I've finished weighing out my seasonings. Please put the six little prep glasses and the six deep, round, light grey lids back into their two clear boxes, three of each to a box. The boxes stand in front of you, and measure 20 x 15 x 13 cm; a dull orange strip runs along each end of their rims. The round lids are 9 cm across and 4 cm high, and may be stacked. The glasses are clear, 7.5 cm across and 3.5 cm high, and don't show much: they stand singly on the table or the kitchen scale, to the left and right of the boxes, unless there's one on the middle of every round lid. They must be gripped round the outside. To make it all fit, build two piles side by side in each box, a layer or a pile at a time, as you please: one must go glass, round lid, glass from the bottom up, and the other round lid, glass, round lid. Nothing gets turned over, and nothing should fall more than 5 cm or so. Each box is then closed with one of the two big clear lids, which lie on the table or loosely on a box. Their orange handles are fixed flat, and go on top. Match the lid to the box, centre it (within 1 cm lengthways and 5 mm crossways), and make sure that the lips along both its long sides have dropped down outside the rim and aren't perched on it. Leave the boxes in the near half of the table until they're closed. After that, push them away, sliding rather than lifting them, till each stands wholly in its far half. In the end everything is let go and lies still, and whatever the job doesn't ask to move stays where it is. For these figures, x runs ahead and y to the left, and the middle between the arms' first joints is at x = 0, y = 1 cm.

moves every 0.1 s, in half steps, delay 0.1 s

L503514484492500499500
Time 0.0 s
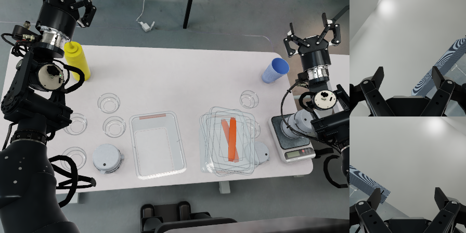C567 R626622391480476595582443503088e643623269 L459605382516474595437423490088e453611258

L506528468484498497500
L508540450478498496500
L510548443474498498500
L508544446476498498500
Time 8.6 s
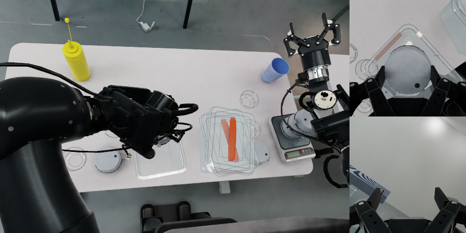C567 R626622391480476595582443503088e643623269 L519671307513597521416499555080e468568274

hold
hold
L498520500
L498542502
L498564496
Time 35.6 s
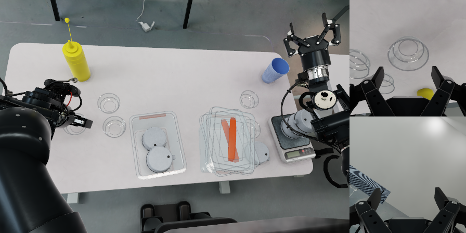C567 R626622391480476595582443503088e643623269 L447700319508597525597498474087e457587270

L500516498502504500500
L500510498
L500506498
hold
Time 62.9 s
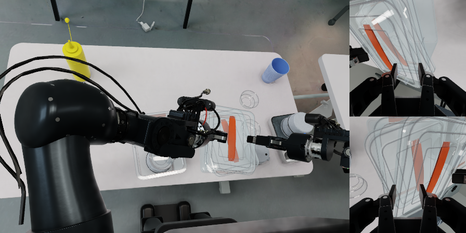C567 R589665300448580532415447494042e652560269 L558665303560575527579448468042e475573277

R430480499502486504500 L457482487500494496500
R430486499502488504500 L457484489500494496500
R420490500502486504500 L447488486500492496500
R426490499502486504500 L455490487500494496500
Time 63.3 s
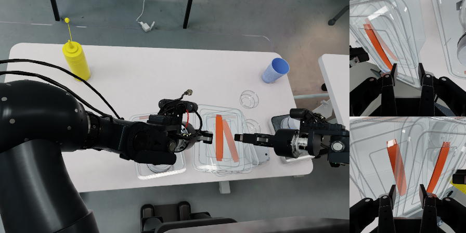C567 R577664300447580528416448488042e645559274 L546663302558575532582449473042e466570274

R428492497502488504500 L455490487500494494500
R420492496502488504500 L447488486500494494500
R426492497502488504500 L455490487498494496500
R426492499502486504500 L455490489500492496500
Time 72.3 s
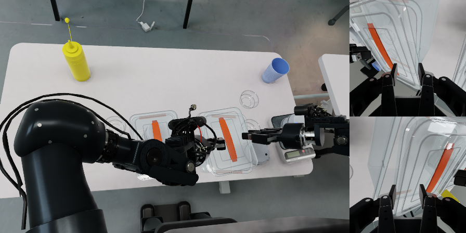C567 R587669305440577522422450462042e658571270 L556669298554574540582443495041e469588276

R421484482500504504500 L448484500504510496500e447466480
R421486478 L448488500502508498500e449468478
R421490480500500506500 L448486504502508498500
R417492480500504504500e464520531 L444488502502510496500
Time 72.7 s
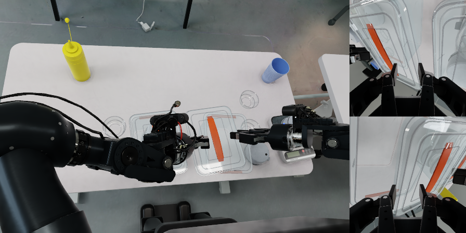C567 R576668304441576526421450466042e653571274 L544668298556574538582443491041e459583272

R422490476 L448490502502508496500
R422490476498500506500 L446490502500508496500
R415492480500504504500 L442488500500510496500
R421490478 L448490502502506496500
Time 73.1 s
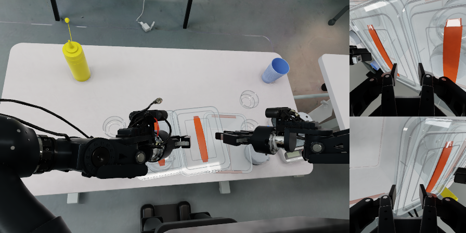C567 R563668303443577529419450470042e646575280 L532668298558574534581443486041e450578265

R420490476500500504500 L448490502502506496500
R415490480500502504500 L444490500502510496500
R421490482500500506500 L450490502502508498500
R427490485500500506500 L456490503500506496500
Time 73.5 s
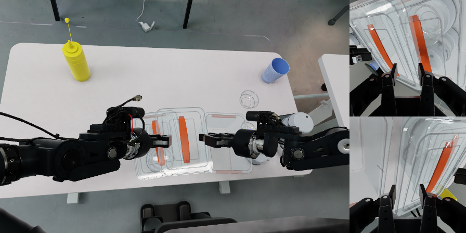C567 R551668301444577531417450474042e635578285 L519668298560574532580443482042e443575258

R433490485500502504500 L464490499500508496500
R435488485 L466490499500506496500
R445488488502500506500 L476490500500506496500
R459488491 L488490499
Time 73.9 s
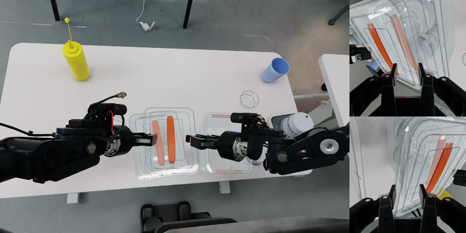C567 R541668299445577533416450477042e626580288 L509668299561574530580443479042e439573253

R463490489 L494492496
R467492492 L498494496
R467492492500500504500 L498494496500504496500
R468492494e472496502 L500494494500506496500
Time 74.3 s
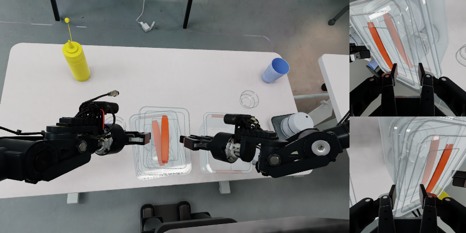C567 R537668299445577533416450478042e622582288 L505668299561574530580443478042e438572251

R468490494e474494502 L500496494498506496500
R468488496504496504500 L500496494498504496500
R470490496504498506500 L503496492e493506491
R476488496 L509494491498504494500
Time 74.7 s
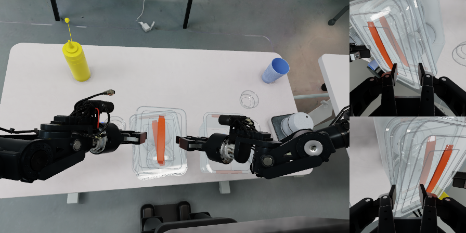C567 R534669298446577534416450479042e618582289 L503668299561574529579444477042e438572251

R480488497 L513494493498502494500
R482488497 L515492493
R482488497 L514492495
R482488497 L514492495
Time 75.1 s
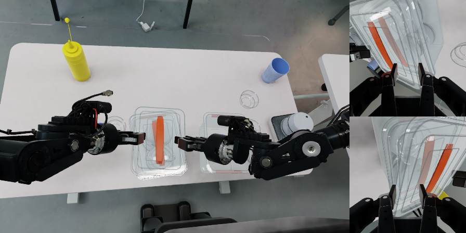C567 R533669298446577534416450479042e617582289 L502668299561574529579443478042e437573250

R482488497 L516492495
R484488497 L516492495
R484488497 L516492495
R482492493502500504500 L514496495500506496500
R481496491502502504500 L512502495500510496500
R481500489 L513504493498508496500
R483500491500500504500 L515504493498506496500
R484500495 L517502491498504496500
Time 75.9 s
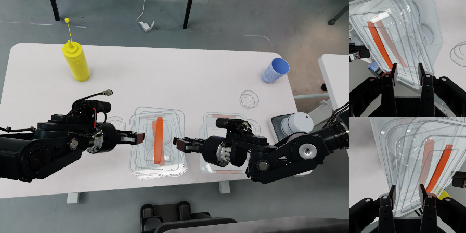C567 R533670297447577536416450481042e616584289 L501670300562574527579444475042e437574250

R484500495 L517502491498504496500
R490500497 L513502493498504496500
R496498500502496504500 L506502496500504494500
R502498500 L500502498
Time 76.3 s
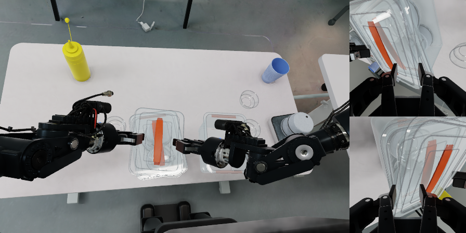C567 R533672297447577536416450482042e615585289 L501671299562574527578443474042e438575251

R506500500 L496504498
R514492497 L486494499
R522482498 L478482498
R522470498498502500500 L480474501
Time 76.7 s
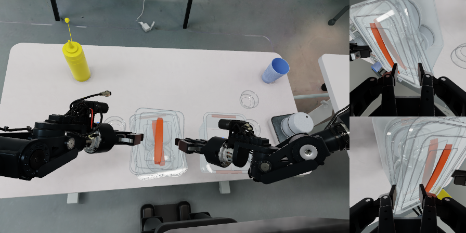C567 R535671297445576536417448480041e618584289 L500670299564572526576441473040e437575251

R520464499494504498500 L492472501
R540474499488510497500 L489480509504502504500
R562488503484514495500 L482486521508502507500
R568498501484514493500 L480490523510502507500
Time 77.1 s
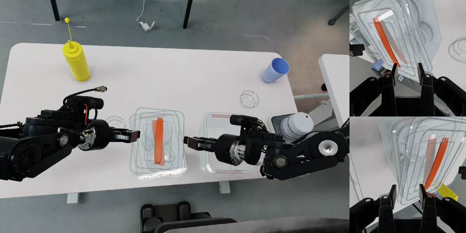C567 R542666297448579533415449488041e625579287 L498666301563573527577443472040e436572248

R566496503484514495540 L476494526511504509540
R572500499482516495540e547468481 L469498534513504509540
R576502504482518495535e546464477 L469498538513504509535
R546498503490510495516 L482500521508502505516
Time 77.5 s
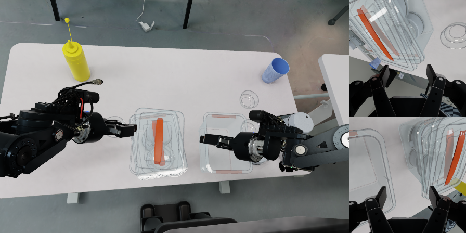C567 R556666297455585528412452504077e635575284 L492665306560574531580450465076e436571248

R546500503490510495506 L482504521508504505506
R560504496484512495500 L476510526512504507500
R576506502482516495500 L469512534513504509500
R546502501488510497500 L481510517506504506500
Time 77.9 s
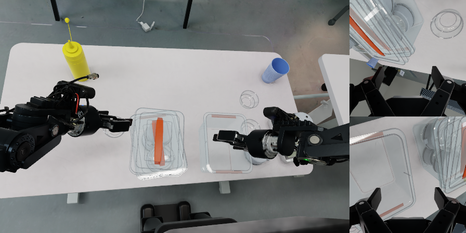C567 R568667297460589523412456516087e642571281 L488666312557574536581457460087e437572250

R548506504488512495500e515480485 L483518515506504506500
R562510503484514493500e517476481 L483530517509504509500
R574510507484516493500 L479538518511504509500
R546506505490510495500 L487526507506502504500
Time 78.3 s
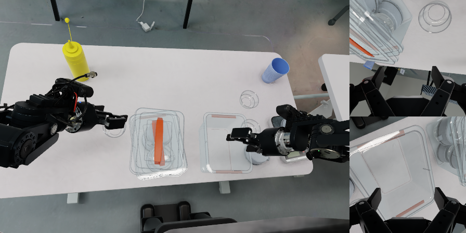C567 R579669297465592516412462528087e648568277 L484670317554574539582464455087e438574252

R546510503490512495500 L490530503506502506500
R560516500484514495500 L492538505511504509500
R574520501480516493500e515490485 L490548505511506509500e504536506
R546512503488510495500e500486494 L492532499506504504500
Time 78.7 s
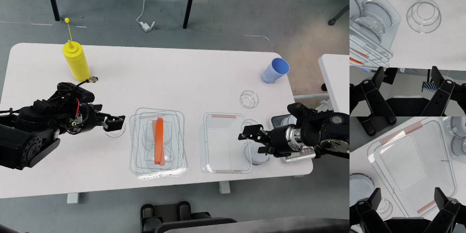C567 R591672297470595510414469539087e652568273 L482676319552574544582472450087e439579254

R542516507490510495500 L494532500506502504500
R554526502486514495500 L496540500509504509500
R568534499482518493500 L498548498511504509500
R544522499488512495500 L500534496506502506500
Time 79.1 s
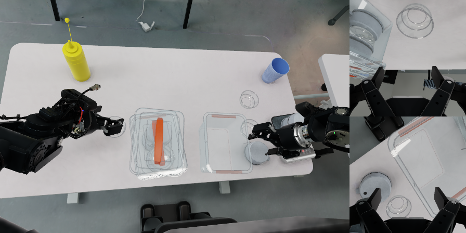C567 R601676298474596503417476550087e653567273 L481683320549573548582480446087e440584255

R538530501488510495500e485502513 L500534494506504506500
R544542499482514495500e476510522 L502538498509504509500
R554550502482514493500 L500550494511504509500
R532532500488508495500 L505534492506504504500
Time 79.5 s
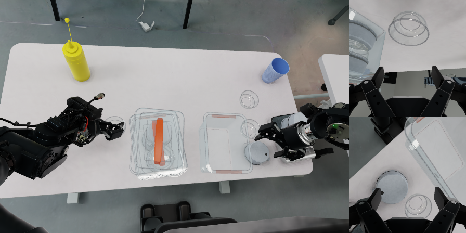C567 R610683298477597495421484559087e651570275 L481689320546572552582488444087e442589256

R522538496488510495500 L503530492504502504500
R516546497488510495500 L502526500506502506500
R518548495486510495500e468532526 L504528496506504506500
R512538497488508497500e468524524 L504524496506502504500
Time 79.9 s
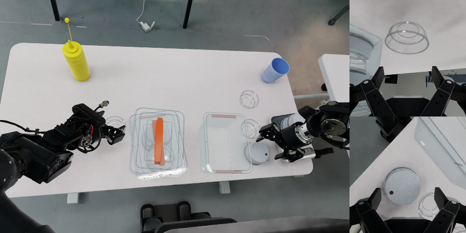C567 R616691298479597489426492566087e649576278 L482695320545571555581494442087e444594257

R510528501492504497500 L502518496
R504524498494504498500 L502516496502502502500
R502522498494504498500 L500512498
R500518498 L500512496
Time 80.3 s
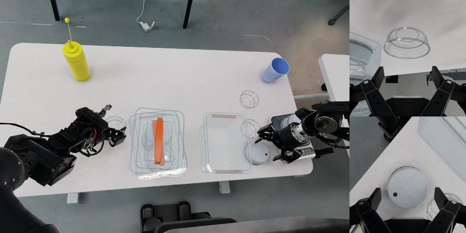C567 R618697298481597484429497570087e644580281 L482698320544570556581497441087e445597258

R498516498496502500500e477508512 L500510498500502502500
R498514498e475508512 L502510498502502502500
R500514500498500498500 L502510498
R500512502498502498500 L502512496
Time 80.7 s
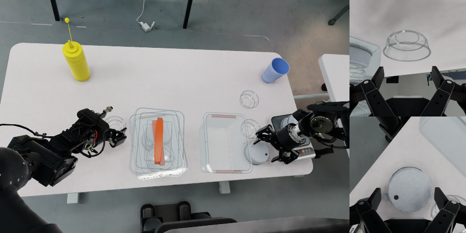C567 R618700298481597482430499571087e641582283 L483700320544570557580498440087e446599258

R498508498 L500506498
hold
hold
hold
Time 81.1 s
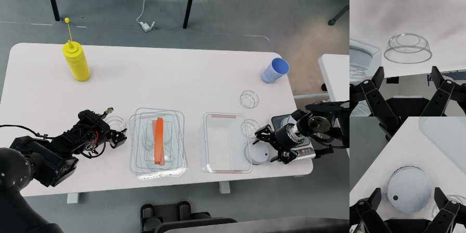C567 R618702298481597482430500572087e640584284 L483701320544570557580498440087e446599258

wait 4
R498512502
R498524504
R498530502
R498530502
R498522500
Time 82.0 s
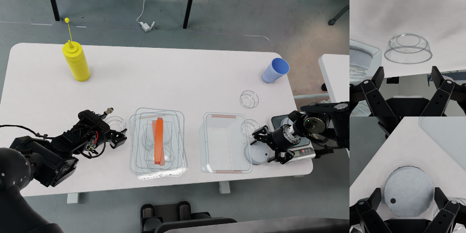C567 R617706298482597482430500572087e639587284 L483701320544570556580498440087e446599258

R498514500
R498506502500500500487e486504505
R498502502500500500486e488500505
R502498504500498500490
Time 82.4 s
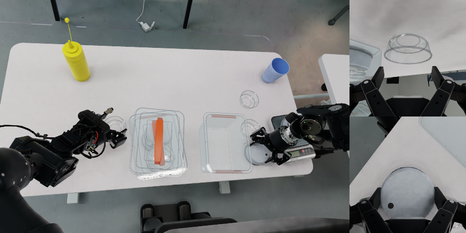C567 R617709298481596481431501572083e637590285 L483701320544570556580498440087e446599258

R502498504500500500491
R502500502500500500491
hold
R502480500
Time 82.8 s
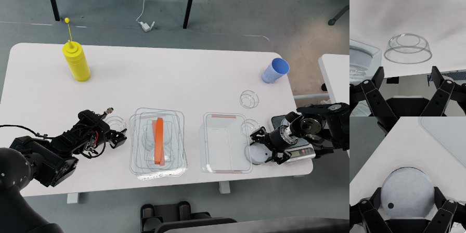C567 R617709298481596481430501572083e637589285 L483701320544570556580498440087e446599258

R500460500
R502428504
R502406504
R500390506502498500490
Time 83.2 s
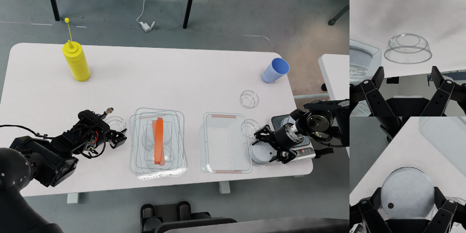C567 R617699297482596480430501571083e638581284 L483701320544570556580498440087e446599258

R498386504e502400474
R474394502e482406477
R454402499502496500490
R436440493
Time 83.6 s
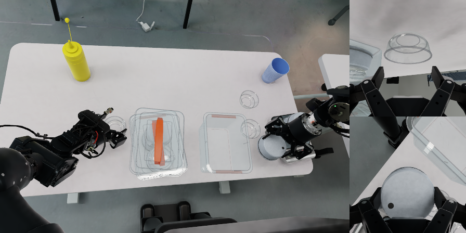C567 R614678297482596480430501571083e638564280 L483701320544570556580498440087e446599258

R428472493
R427488487e431478509
R454492493e437480507
R460496493
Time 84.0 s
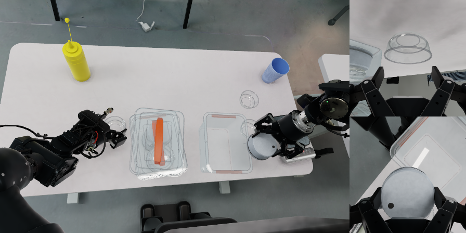C567 R601672296481596481429500570083e629557279 L483701320544570556580498440087e446599258

R443498490500496500490
R425498486
R455500491e450494500
R461500491e450494498
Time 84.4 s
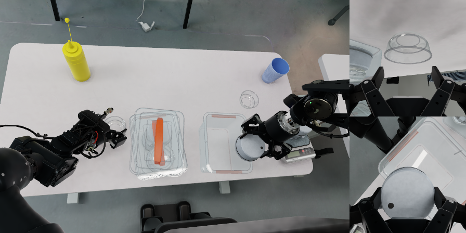C567 R590671294481596481428500569083e621556280 L483701320544570556580498440087e446599258

R458500493
R450498492
R460498495
R468498496
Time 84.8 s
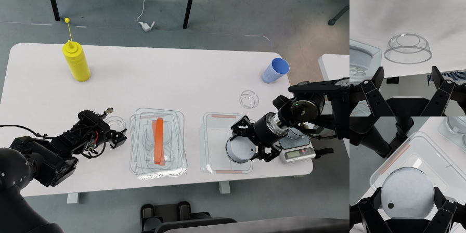C567 R582672292482596480428500569083e613555280 L483701320544570556580498440087e446599258

R476500496
R480502499
R482502499500498500490
R484502499
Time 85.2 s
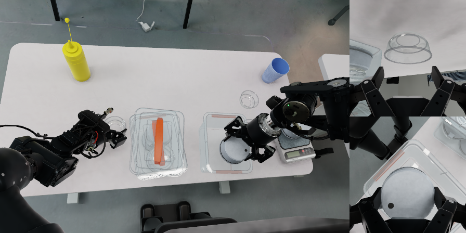C567 R577672292482596481427500569083e610556281 L483701320544570556580498440087e446599258

R484502497
R484502497
R488502497
R494500500
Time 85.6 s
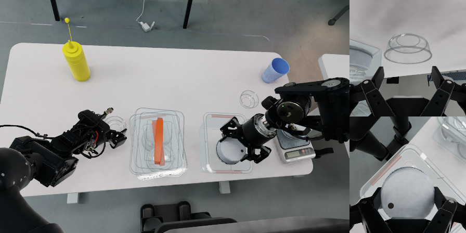C567 R574672291482596480427500568083e608556281 L483701320544570556580498440087e446599258

hold
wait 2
R496520500
R496540500
R498562498
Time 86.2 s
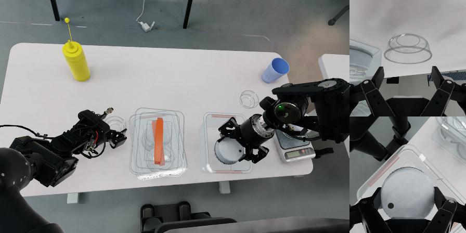C567 R573675291482596480427500568083e607559282 L483701320544570556580498440087e446599258

R502572500
R502560496e510556521
R502560496e517558519
R498566498
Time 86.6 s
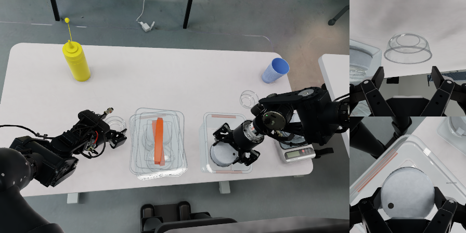C567 R573687292483597481426500568083e606569286 L483701320544570556580498440087e446599258

R500558498
R500552496
R500552500e516554507
R500538496e522546506
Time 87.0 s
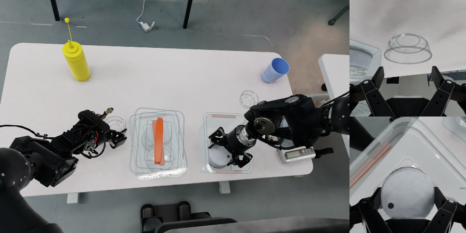C567 R573700292483597481426500567083e607580288 L483701320544570556580498440087e446599258

R498522498
R500510500500500500514
R502504500500500500506
hold
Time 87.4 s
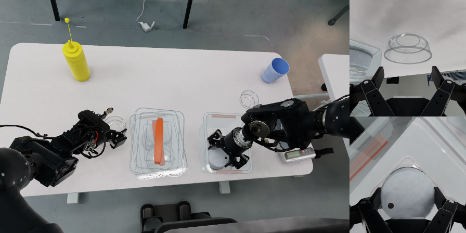C567 R573703291482596480427500568085e609585288 L483701320544570556580498440087e446599258

hold
hold
hold
R500478500
R500456500
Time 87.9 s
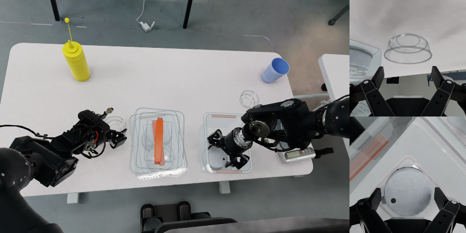C567 R573702291482596480427500568087e609583288 L483701320544570556580498440087e446599258

R498426504
R500406502500504500500e531424490
R501400508502520500500e543420483
R505404510502534500500
